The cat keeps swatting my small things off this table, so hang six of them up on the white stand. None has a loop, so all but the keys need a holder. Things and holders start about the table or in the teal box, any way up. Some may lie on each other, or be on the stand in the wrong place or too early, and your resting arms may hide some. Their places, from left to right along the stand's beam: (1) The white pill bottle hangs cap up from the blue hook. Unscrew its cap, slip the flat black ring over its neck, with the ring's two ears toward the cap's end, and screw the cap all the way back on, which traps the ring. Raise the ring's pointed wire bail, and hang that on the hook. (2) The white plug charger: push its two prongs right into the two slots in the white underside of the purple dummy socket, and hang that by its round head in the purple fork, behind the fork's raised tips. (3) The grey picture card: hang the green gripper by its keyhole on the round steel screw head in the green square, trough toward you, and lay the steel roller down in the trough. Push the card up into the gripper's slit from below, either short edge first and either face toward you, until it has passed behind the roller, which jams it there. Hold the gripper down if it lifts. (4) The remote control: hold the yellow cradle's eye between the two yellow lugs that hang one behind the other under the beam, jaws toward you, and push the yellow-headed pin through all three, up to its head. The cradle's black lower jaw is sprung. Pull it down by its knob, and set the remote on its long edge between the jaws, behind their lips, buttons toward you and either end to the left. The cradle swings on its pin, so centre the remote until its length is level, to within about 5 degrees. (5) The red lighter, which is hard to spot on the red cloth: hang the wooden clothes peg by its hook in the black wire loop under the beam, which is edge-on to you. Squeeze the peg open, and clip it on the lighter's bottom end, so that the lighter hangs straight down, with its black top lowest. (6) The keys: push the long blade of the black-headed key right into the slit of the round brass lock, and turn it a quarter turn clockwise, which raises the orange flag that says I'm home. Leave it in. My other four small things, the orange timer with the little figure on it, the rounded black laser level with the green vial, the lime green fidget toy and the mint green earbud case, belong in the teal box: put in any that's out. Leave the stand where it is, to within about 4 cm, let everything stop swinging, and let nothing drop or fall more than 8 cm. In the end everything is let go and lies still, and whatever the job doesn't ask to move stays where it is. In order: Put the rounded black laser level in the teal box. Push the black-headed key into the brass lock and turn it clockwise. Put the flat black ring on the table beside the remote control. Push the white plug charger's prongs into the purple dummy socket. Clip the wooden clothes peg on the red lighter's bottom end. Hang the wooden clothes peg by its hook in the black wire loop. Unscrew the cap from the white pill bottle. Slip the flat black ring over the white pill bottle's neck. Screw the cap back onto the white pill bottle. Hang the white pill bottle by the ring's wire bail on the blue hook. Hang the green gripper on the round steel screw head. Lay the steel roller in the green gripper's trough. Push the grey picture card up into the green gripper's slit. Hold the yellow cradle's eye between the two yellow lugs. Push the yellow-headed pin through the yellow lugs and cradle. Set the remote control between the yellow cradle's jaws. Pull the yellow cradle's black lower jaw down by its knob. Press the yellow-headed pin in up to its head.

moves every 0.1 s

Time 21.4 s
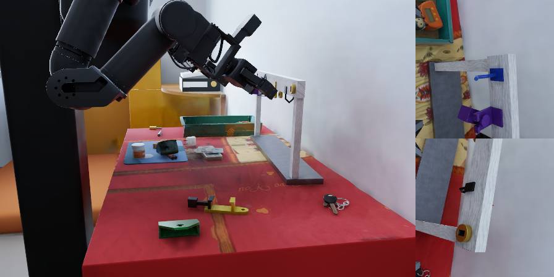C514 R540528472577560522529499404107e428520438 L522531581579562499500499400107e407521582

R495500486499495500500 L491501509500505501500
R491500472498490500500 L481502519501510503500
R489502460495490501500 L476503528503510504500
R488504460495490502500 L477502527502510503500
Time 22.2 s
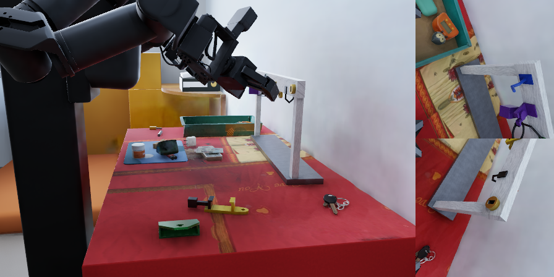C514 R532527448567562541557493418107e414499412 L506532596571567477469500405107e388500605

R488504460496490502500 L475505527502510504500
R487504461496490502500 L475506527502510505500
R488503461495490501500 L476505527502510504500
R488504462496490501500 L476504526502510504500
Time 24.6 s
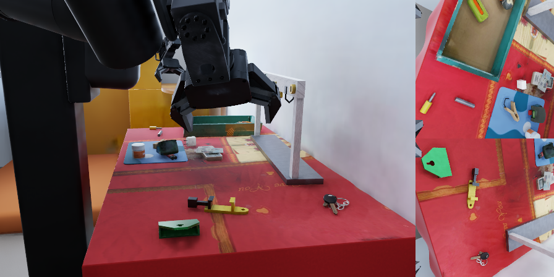C514 R508529380520576561598486486107e430473388 L461537642521580444411492455107e385471624

R499500494e508489494 L494501504501502502500
R499500494500498500500e508486494 L495500504501502501500
R495503493499498502500 L495500505
R497502494499499501500 L496501505500502501500
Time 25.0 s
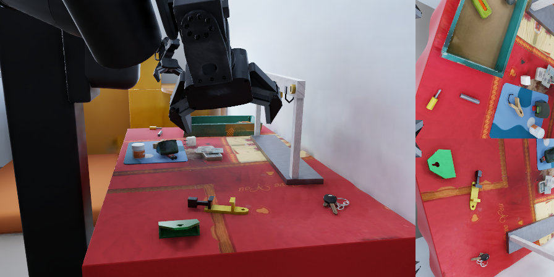C514 R508529377519577561598485488107e433470387 L459537644519581445410491457107e386469625

R499501497 L498500503e503492505
R500500500e502495498 Le502492504
Re502495498 L498501500
hold
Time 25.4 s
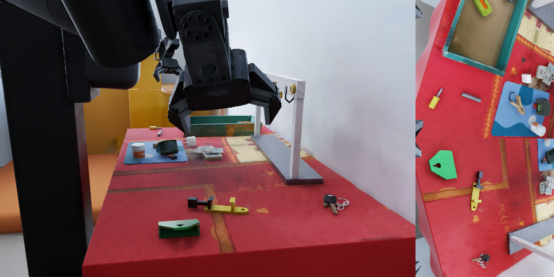C514 R508529377519577561598485489107e433469386 L459537644518581444410491458107e386468626

hold
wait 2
R507505499501501495500 L500504486500499499500
R513512499502503491500 L501508471
R515516499503505490500 L499510463498500499500
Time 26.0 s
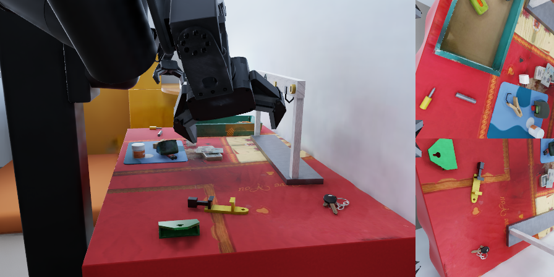C514 R511532377527574562596477486107e435472387 L459539638520581445410492457107e383467624

R510510500502503493500 L499507475
R512513502501503493494 L499507475499500500493
R520517504501505490494 L501509469499499499493
R521521506502505490500 L500510463498499499495
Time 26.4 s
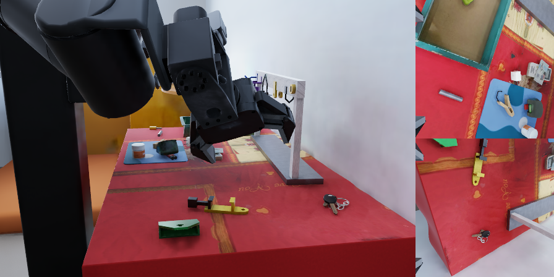C514 R517538377540568561591465480102e437477388 L460542626522580444410493456101e379468620

R514513504502503494500 L499507475
R517513508500503496494 L499506474
R524517512498505495494 L500509469499499499500
R526520516498504495500 L500510463
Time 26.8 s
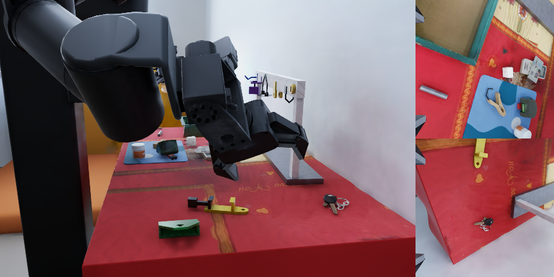C514 R526545381548566557587458475096e439482390 L460545615523579443411494455100e376468616

R517513511499502497500 L499506475
R517511514498502499500 L499506474499500499493
R522515518496503501500 L500509468499499498493
R524516523495502502500 L500510462498499499494
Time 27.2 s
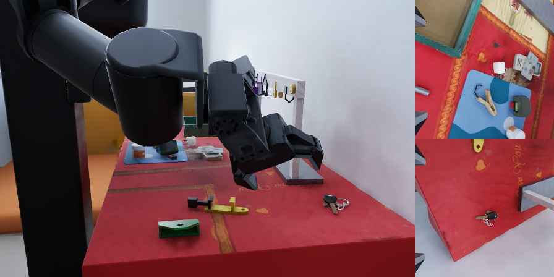C514 R534551386551569552586457473096e440485391 L461549604526578443411495454094e374468613

R516510515497501501500 L500506474
R515508517497500502494 L499505474498500499500
R520513520494501504494 L500508469
R524512527493500505500 L500510463498500499500
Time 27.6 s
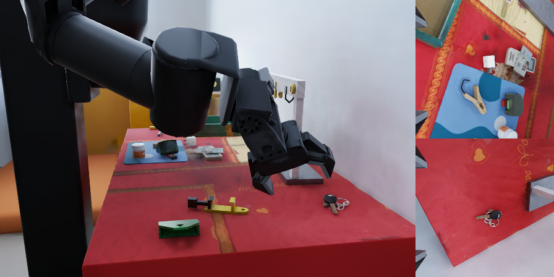C514 R541556393549575545587459474090e441485391 L461552592527577442412496453093e372469611

R516507519496500503500 L500506474
R516506519495499504500 L500506474499499500493
R519511522492500507500 L502508468499499499493
R524508529492498506500 L501508461498500498495
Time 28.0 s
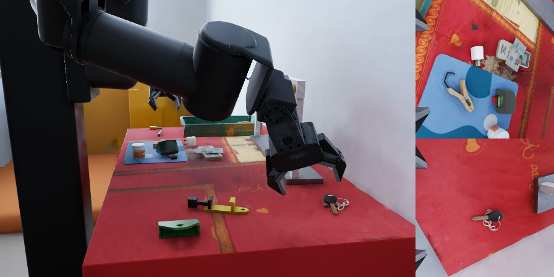C514 R548561401542583538591464477090e446485390 L461556581529576442412497453087e372470609

R516505520495498504500 L501505475
R515504519495499505494 L501504474498499499500
R518508521492499507494 L502508469
R522506528492498507500 L501508462498499499500
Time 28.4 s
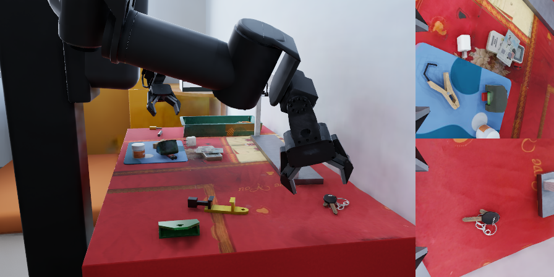C514 R554564409533590529594471481085e455485391 L462559570531575442413498451086e372473608

R516503519495499505500 L501504474
R515501519495498505500 L501504473498500499492
R516505520492498507500 L502508468499499498492
R521504526492498507500 L502508462498500498494
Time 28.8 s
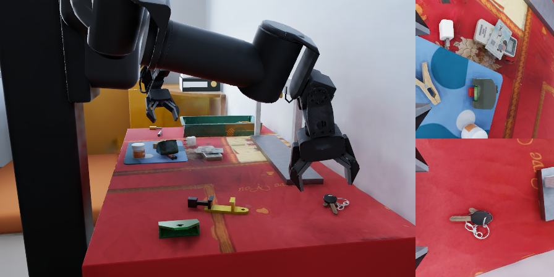C514 R559567416523595520597480486085e465488394 L462562558533574441413499451079e372477606

R516501519496499504500 L501504474
R516500518496499504500 L502504474498499499500
R515504518493499507500 L502507468
R518504525493498507500 L502507464498499499500
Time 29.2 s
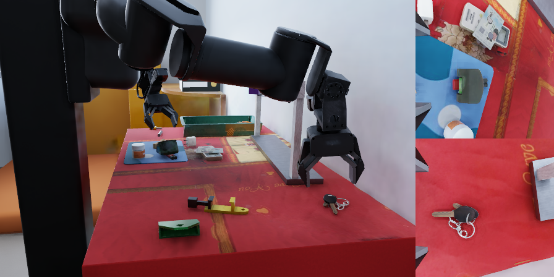C514 R564569423513598512599488489085e475493401 L462565547534573441414500450079e373482603

R515501517495498504500 L503504474
R513500514496499503494 L501504479498500499492
R510501511496499504494 L501505480499500499493
R510501513497499504500 L501505481499499500495
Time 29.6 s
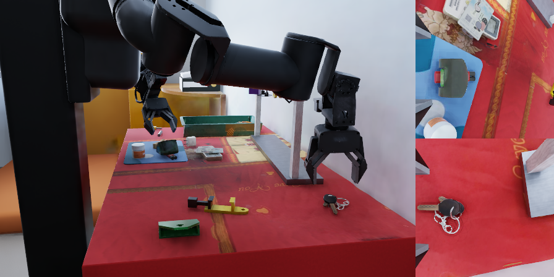C514 R568570428506600506599494491080e483495407 L463567538535572440414500449072e373486600

R509500509497499503500 L501503485
R507500508497499502500 L501502488
R506500506498500502500 L501502490
R505500505499500502500 L501502492
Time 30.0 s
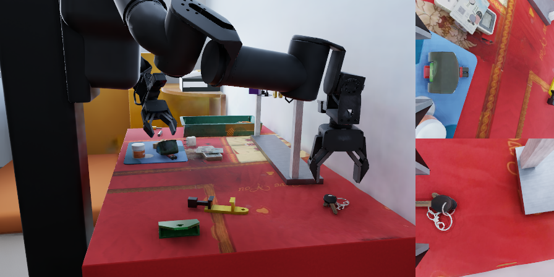C514 R570571431503600502600498492079e488496412 L463568534535572440414499449072e374489598

R505499504498500501500 L501502493500500499500
R504500504 L501502494
R503500505499499501500 L501502493
R503500504498499502500 L501501493
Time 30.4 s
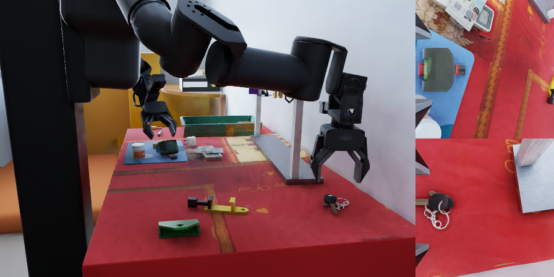C514 R571571432501600500600499493079e490496414 L463569531536571440414500449072e374490597

R504499503 L501501496
R503499502
hold
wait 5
R500510500 L504507494
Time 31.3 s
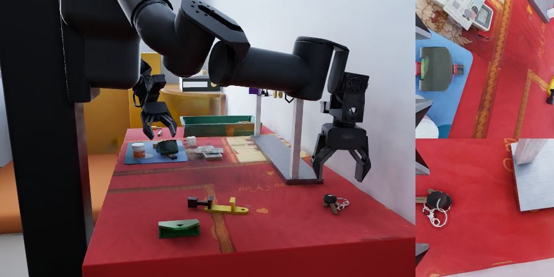C514 R572572433500600499600500493079e491497415 L463570530536571440414500449072e374491596

R500518500 L506512489
R498517500 L506510490
R498514499500501500500 L505509492499501499500
R499513499 L505508493
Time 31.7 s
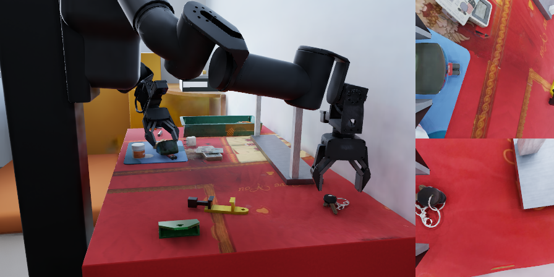C514 R573577433501600499600499493079e492498417 L466574526536571439414500449072e377496593

R498512500 L505507493
R498510500 L504505494
R499507500 L502505496
R499507500 L502504497
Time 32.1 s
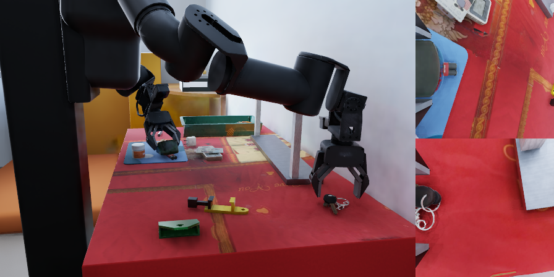C514 R572581433500600499600499492079e492499419 L467576524536571439414500450072e378499592

R499507500 L503504496
R499506500 L503504496
R500506500 L502504497
R500504500500500500460 L501502498500500500460
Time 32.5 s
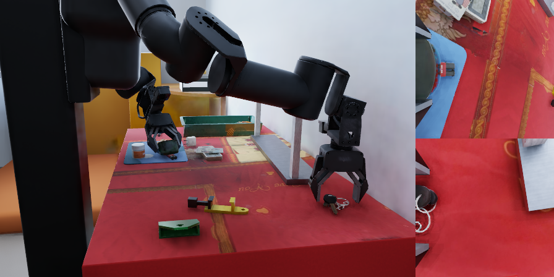C514 R572583433500600499600500492073e492500420 L468578523536571439414500450067e379500591

R500501500501500500460 L501500499500500500460
R500500500501500500460 L500500500500500500460
R500500499500500500460 L500500500500500500460
R500500499500500500460 L500500500500500500460
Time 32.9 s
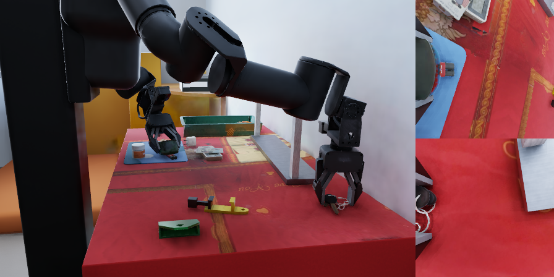C514 R572583433500600500600500493058e492500420 L468578523536571439414500449063e379500590

R500500499500500500460
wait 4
R500485499 L499484502
R500470499 L498469504
R498461500504499498490 L502464517499503500490
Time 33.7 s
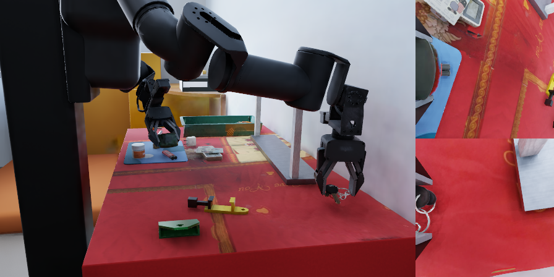C514 R572575433500600501600500493058e490498416 L467570524535571438413499450063e377497592

R492462501508497497490 L506467529499506500490
R489472500510496496490 L512478536501507499490
R488481500511495496490 L512486535501507499490
R486485500511496496490 L513489536501507499490e514495529
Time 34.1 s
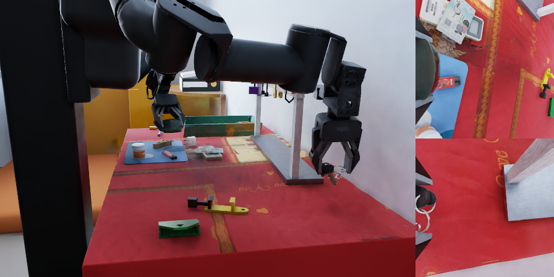C514 R568564434505598517600495498058e483495407 L470562537528570434409498459063e380494602

R491491499506498498490 L510493523501504499490e510496520
R491492500505498498490 L510494523501505499490
R490487504509496496490 L510493528499507500490
R488485500510496495490 L515494538501507499490
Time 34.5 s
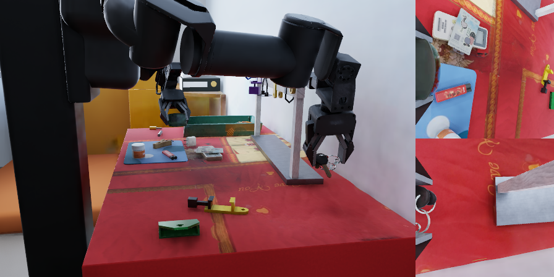C514 R565558435509595528599490502058e477492401 L474559548522570432406498467063e384493610

R492492499505498497490 L510497524501504499490
R491493500505498497490e488490488 L509497523501504499490
R490488504509496495490e484487486 L509495529500506500490
R488486500508496494490 L514496538501507499490
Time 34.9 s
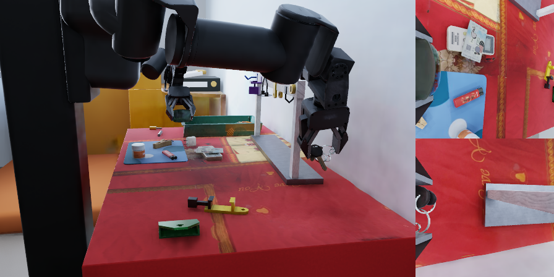C514 R562553436515591539598482505058e471488396 L477558558517569430403498475063e389492615

R491493500505498497490 L510498523501504499490
R491493501505497497490 L510499523501504500490
R490489505508496494490 L509498529500507500490
R488487503508496493490 L514499538501507499490
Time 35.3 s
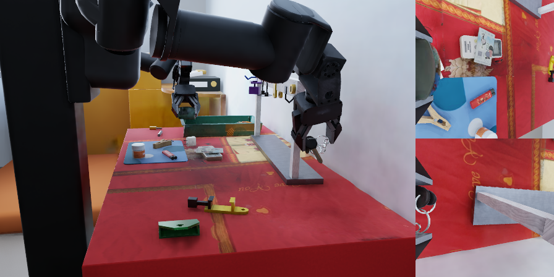C514 R559549437519585549596474507058e466485393 L481557569511569429401498483063e395491620

R491494501504498496490 L510500523500504500490
R492494502504498496490 L510501523500504500490
R490489506507496493490 L510502529500507500490
R488488505508496492490 L513503536501507500490
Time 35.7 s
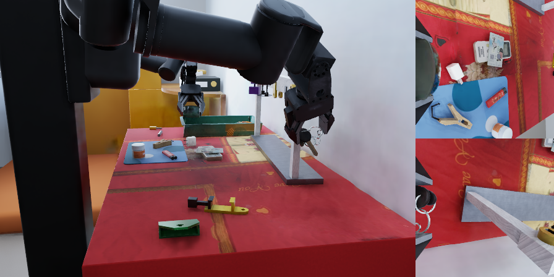C514 R555544439525578557593464509058e461484391 L484558580504569428400498492063e402492625

R492495502505498496490 L509501521500504500490
R492495503504498496490 L509502521500504500490
R491490506506496493490 L509504528499507500490
R489489507507496492490 L513505536500507499490
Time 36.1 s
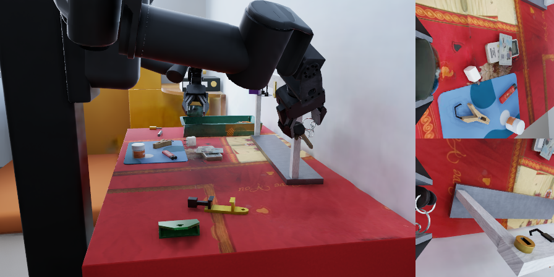C514 R552540441529571564589455511058e456484391 L488559591498569427400498500063e410493628

R493495503504498495490 L509503522500503500490
R493495504504497495490 L509505521500503500490
R492490507506496492490 L509508527500507500490
R491490506507496491490 L513509532500506500490
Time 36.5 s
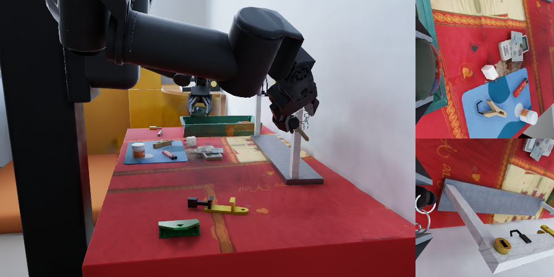C514 R549536443532562571583445511058e452486391 L490562602492569428400497508063e419496628

R489490507507495489490 L512518523500504499490e533510498
R489489509507494488490 L510528516500503499490e533512494
R492493507505496492490 L505522509
R493492508504496491490 L504522503
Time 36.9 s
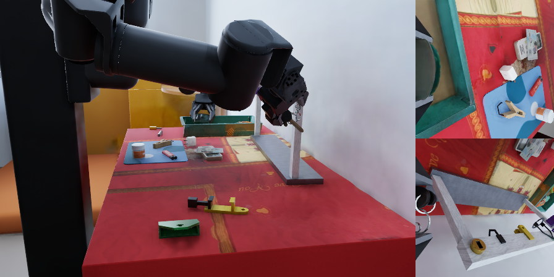C514 R545532447535551579572432512058e449490393 L493572608490569428401498512063e430500626

R490487511506493487490 L502530501
R494492507504496492490 L500521499
R496493507504496491490 L502509500e512499501
R492488513505493486490 L501508501e512497502
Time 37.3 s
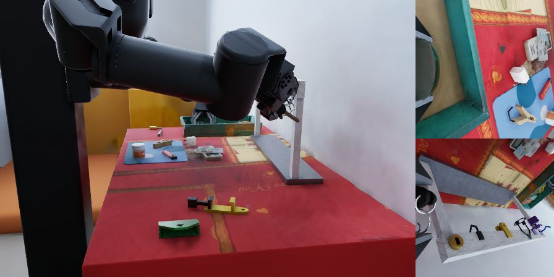C514 R542528451535540585559421513058e449494396 L494579607490569428401498512063e435503623

R491488515506491485490 L499506502
R491488515506491485490
R493489515505491485490
R493489516504491485490
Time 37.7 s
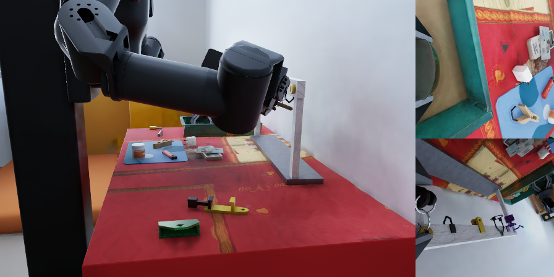C514 R537524457529527592538409514058e452500401 L494580608490569428401498512063e437503624

R494489516504490485490
R494489516504490485490
R498493510503495491490 Le503495504
R499493508502495492490 Le503494505
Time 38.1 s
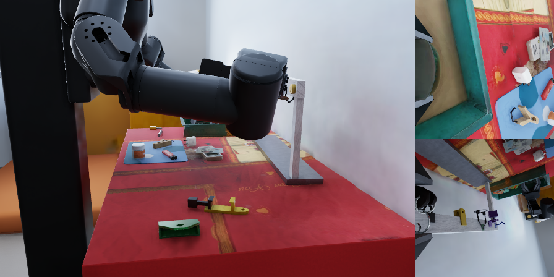C514 R534522463522519596521403514057e458505406 L494580608490569428401498512063e437502624

R496494510501493491490e513502504
R498493511502493491490e512498501
R498496505501496495490
R499497504500497496490
